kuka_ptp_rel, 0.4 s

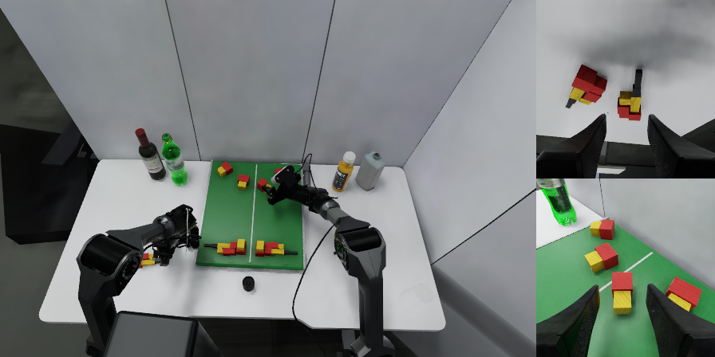R joints 17 132 -88 -82 -28 61, 533 -51 98, 56 66 -50, 76 -65 0, 48. L joints -23 109 -60 31 64 37, 287 291 68, -8 52 -85, -98 -19 -2, 45. Camera -88 -39 1027, 57 0 -82, 4 -100 3

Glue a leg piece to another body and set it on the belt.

R: PTP_REL {A1 0.01, A2 0.09, A3 0.00, A4 -0.11, A5 -0.02, A6 0.29}
R: GRIP(48.1)
L: PTP_REL {A1 -0.06, A2 -0.04, A3 0.02, A4 0.05, A5 0.04, A6 -0.51}
L: GRIP(44.7)
